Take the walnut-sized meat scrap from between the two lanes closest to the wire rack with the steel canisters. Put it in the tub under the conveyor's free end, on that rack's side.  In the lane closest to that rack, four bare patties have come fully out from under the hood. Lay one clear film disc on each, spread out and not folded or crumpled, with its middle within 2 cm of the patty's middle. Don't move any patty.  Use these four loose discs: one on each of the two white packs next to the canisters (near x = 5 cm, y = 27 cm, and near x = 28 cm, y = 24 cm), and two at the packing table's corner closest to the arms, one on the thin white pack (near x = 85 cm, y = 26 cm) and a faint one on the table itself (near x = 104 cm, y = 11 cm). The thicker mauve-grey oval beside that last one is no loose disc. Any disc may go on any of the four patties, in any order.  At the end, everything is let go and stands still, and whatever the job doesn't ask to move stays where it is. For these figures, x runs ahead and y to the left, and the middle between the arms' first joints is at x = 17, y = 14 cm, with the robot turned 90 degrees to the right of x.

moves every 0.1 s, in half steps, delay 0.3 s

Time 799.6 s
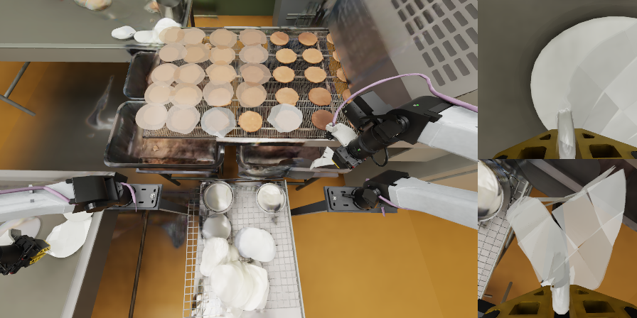C569 R582630300498600501586501551008 L329668235502600500551499586008

hold
hold
hold
hold
hold
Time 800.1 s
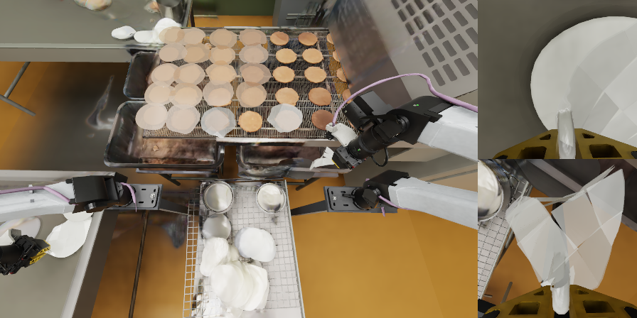C569 R582630300498600501586501551008 L329668235502600500551499586008

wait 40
R501504522506502502493 L506472504504510504493
R501508546510504505493 L512442507507522510493
R502510558508506504493 L513394515513538519493
R504508558506504504493 L509360517518550525493
R502500562506502504493 L502350540520560527493
R498492566508500506493 L496356564522566527493
R496490566508500506493 L490380604521566521493
R494490564508500506493 L480398629519564519493
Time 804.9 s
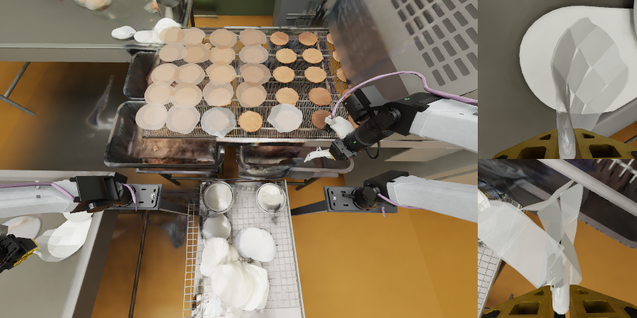C569 R582633311496600507589500546008 L333647238496600507568497573008

R494490566508500506493 L474418655515558515493
R494490566508500506493 L478432663511548513493
R493488576510502507493 L492440664507540510493
R492482592516502507493 L508444663506536506493
R495476612522494505493 L532448658506532500493
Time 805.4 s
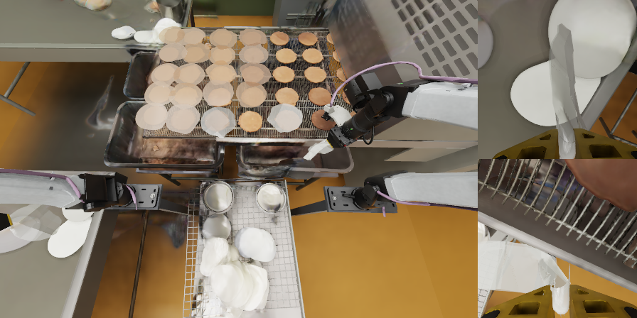C569 R583634319495600505589502546008 L333627263495598519592497539008

R498466630530486506493 L548454655504530498493
R499458646534466504493 L563452648504528498493
R502456660538448504493 L575452643504528500493
R503454677544434505493 L590450630502528498493
R504456689552428505493 L601452620502528498493
